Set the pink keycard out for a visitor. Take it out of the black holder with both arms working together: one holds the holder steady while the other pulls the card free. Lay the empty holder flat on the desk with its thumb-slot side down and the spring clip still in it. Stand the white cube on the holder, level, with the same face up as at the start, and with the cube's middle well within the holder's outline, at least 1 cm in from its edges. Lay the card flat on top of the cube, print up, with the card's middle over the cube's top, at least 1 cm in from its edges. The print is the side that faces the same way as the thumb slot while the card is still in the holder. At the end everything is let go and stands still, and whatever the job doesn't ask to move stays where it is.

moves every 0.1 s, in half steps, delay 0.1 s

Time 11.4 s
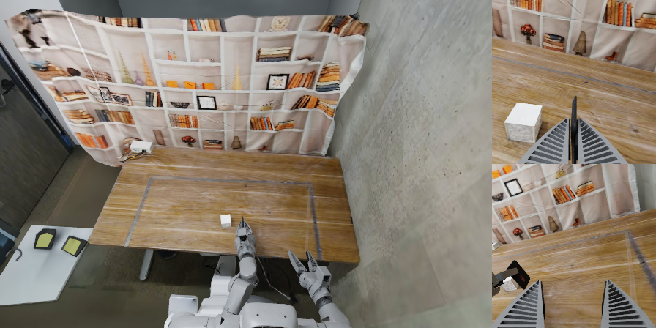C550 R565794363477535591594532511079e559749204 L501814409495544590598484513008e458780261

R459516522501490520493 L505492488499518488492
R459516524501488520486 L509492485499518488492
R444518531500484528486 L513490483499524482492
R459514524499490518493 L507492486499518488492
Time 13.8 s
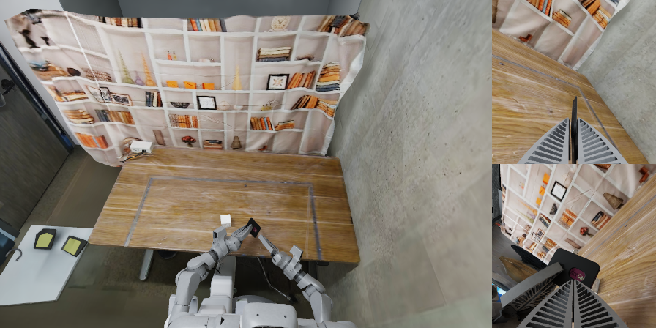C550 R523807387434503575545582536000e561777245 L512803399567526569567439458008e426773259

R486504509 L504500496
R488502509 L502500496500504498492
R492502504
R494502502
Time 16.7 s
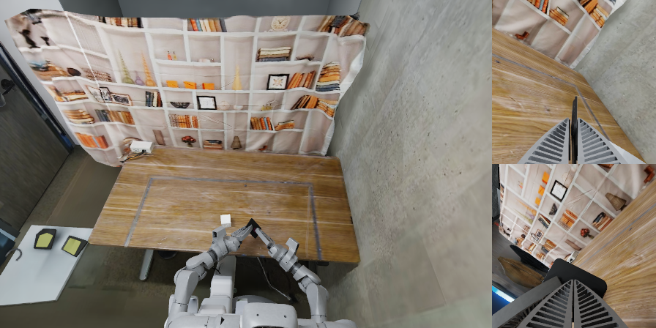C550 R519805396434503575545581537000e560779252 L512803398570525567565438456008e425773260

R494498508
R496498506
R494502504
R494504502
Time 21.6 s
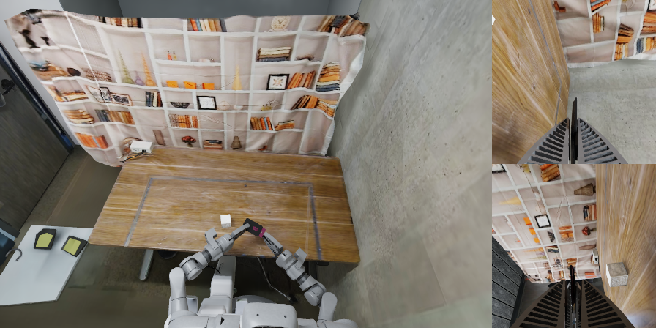C550 R527804387437492577485599497018e557779256 L510801399576514564515401504008e436778264

R492498508e521502485 L500504496e468490498
R490500509e525502483 L494508498
R496512506
R494506506 L504500498
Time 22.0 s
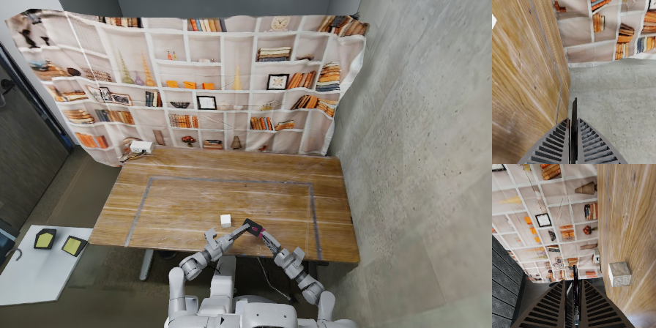C550 R526804389437492577484599497018e559779255 L509802399576514564515401504008e433777264

R492500506
R494500506500502500482 Le482492499
R498498506500502500482e508500496 Le484494499
R498500504e508500496 L496502500
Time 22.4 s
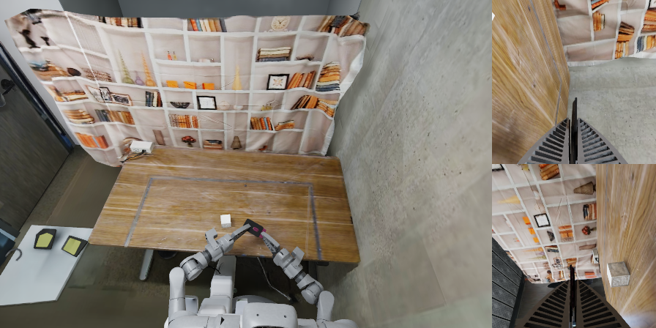C550 R524804389437492577484599497003e559779255 L510801398576514563515401504008e432776265

hold
hold
hold
hold
hold
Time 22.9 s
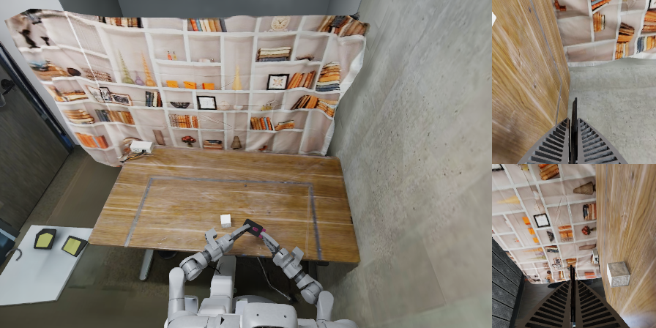C550 R524804389437493577484599497002e559779254 L510802398576514564515401504008e431776264

hold
hold
hold
R506502498
R512502493
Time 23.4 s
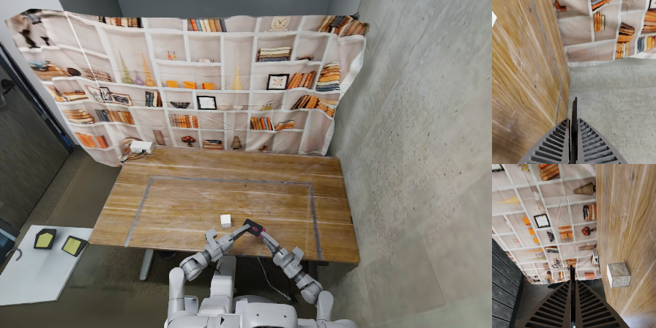C550 R524804389437493578485599497002e560779254 L510802398576514564515401504008e431776264

R531506482
R547510473
R554512469 L496500504
R550510467 L496500504
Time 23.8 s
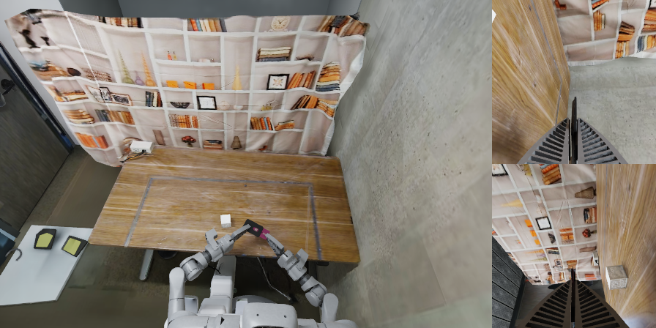C550 R531805387438492578485599498001e563779252 L510802398576514563515401504008e431776264

R533508474e541500484
R525508479e539498484
R527510480
R525508483
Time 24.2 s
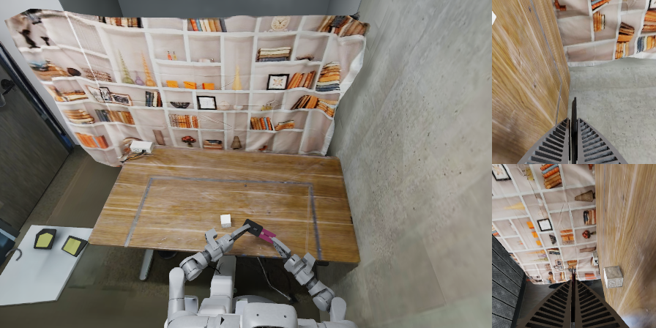C550 R538806382438492578485599498001e570779249 L510802398576514564515401504008e431776264

R521506485
R515504485
R509502489
R506502492e522498493
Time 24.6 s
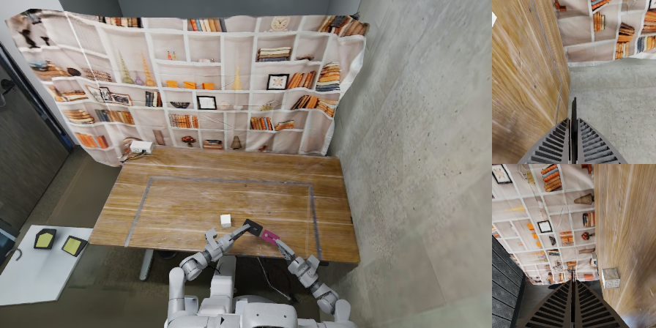C550 R543807380438493578485599498001e573779248 L510802398576514564515401504008e431776264

R505502490e523496491
R509508489
R510504491
R510504493
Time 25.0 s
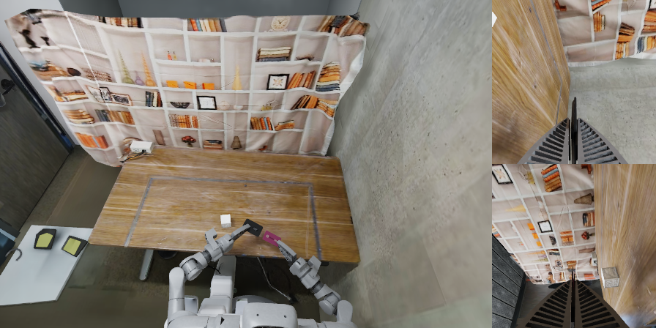C550 R544807379437492578485599498001e576778246 L510802398576514564515401504008e431776265

R508502494
R504502496
hold
hold
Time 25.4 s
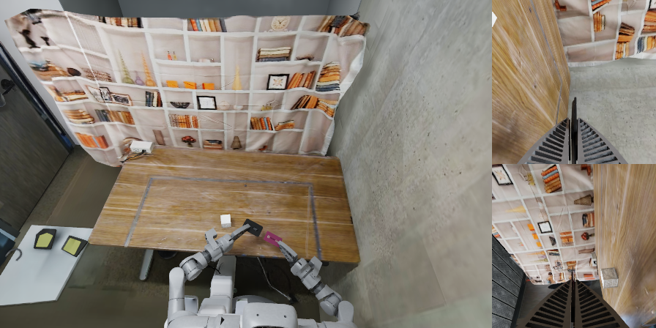C550 R545807379438493578485599497001e577778246 L510802398576514564515401504008e431776265

hold
hold
hold
hold
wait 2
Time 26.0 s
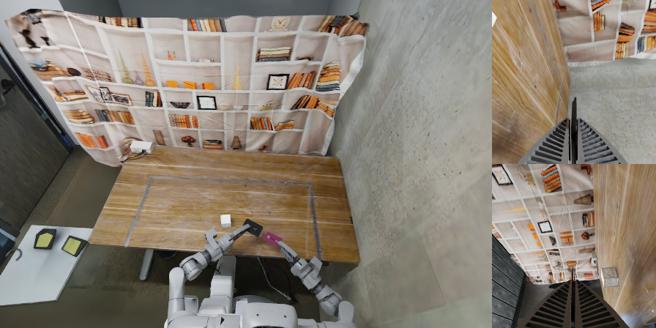C550 R545807378437492578485599497001e577778246 L510802398576514564515401504008e430776264

L498500502527504522492
L500500500536506530492
L500492496555510545492
L500496498576514562492
L498492498586516571492
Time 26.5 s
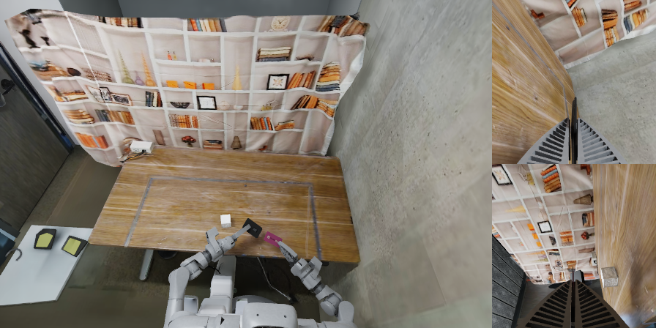C550 R545807378437493578485599497001e577778246 L510803399576514564540413472008e426773264

L496492498588516571492
L498490496588516571492
L498492496586516571492
L498494496586516569492
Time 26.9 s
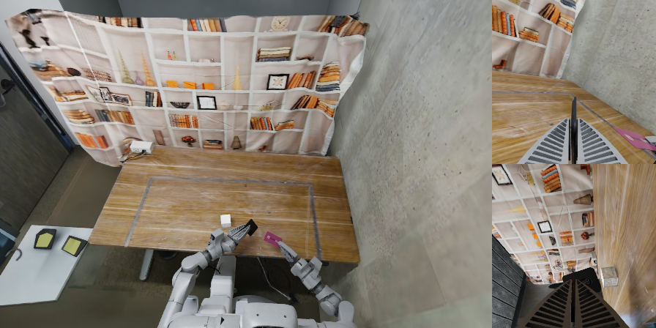C550 R545807378437493578485599497001e577778246 L510803399576514564565475428008e417768265

L498494498586518569492
L498492500586518569492
L500490502588518569492
L502490500588518569492
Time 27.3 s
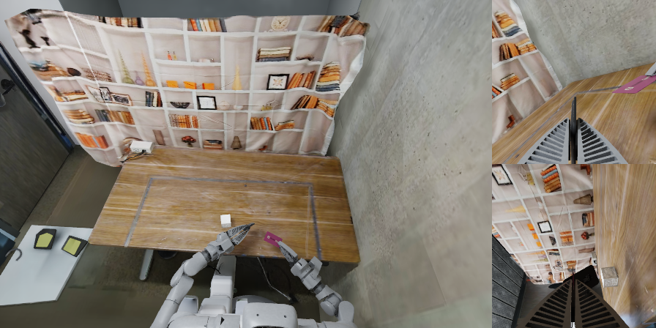C550 R545807378437493578485599497001e577778246 L509803399576515563548553430008e411765269

L502490498586518569492
L504490498586518567492
L506504494553508543492
L507518488519500523492
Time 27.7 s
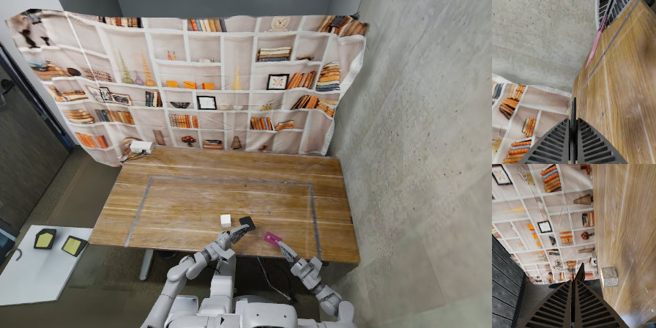C550 R545807378437493578485599497001e577778246 L509804399576515563505596472008e408762272

L509546481507492520492
L511562477507490522492
L509548481507490516492
L507548484507490518492
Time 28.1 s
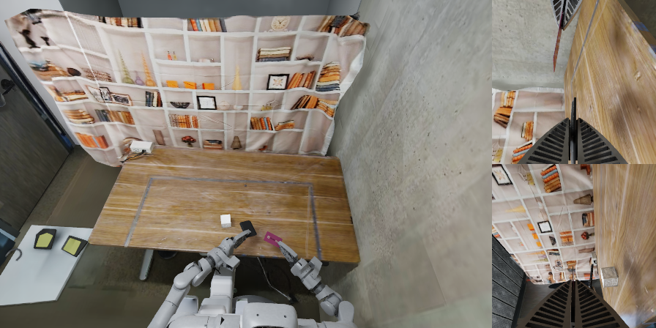C550 R545807378437493578485599497001e577778246 L510814396571522567489597479008e410763268

L507556480507488522492
L507548482507490518492
L507548484507490516492
L505556486507490520492
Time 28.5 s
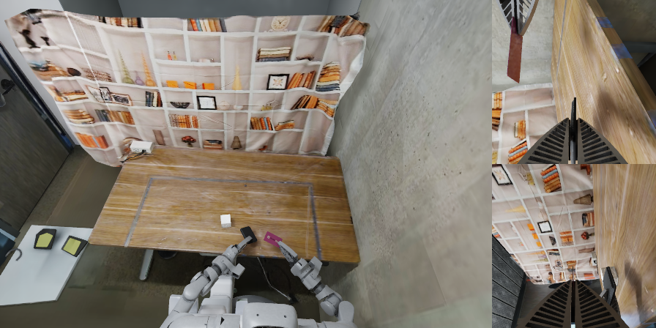C550 R545807378437493578485599497001e577778246 L512825392563528572476596483008e413765263

L501548490503492512492
L498534498
L498520500
L498512504
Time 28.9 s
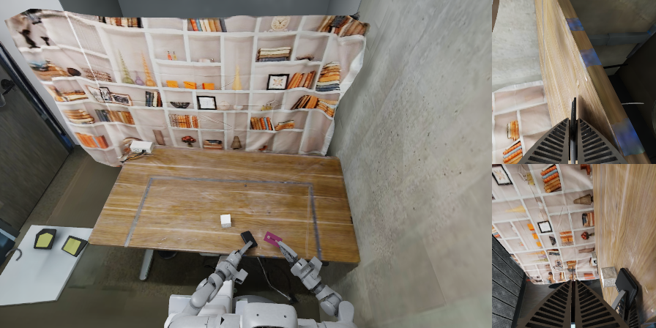C550 R545807378437493578485599497001e577778246 L512834390558532575470594484008e417768261

L500500504500498504514
L500494502497500510507
L502488498493500514524
L500486494493500516518
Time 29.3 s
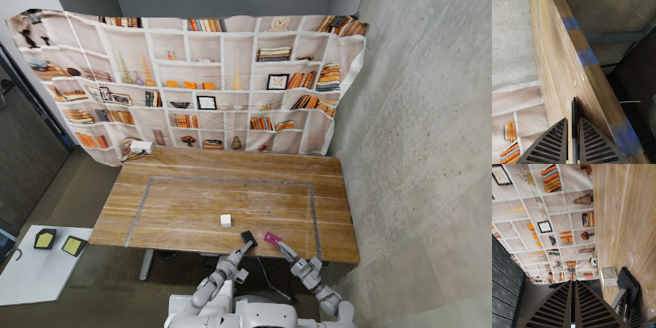C550 R545807378437493578485599497001e577778246 L512834390557535574466592482017e417768262

L493484484491500519526
L487486475489498523517
L482482465489498523523
L479480457491500517517
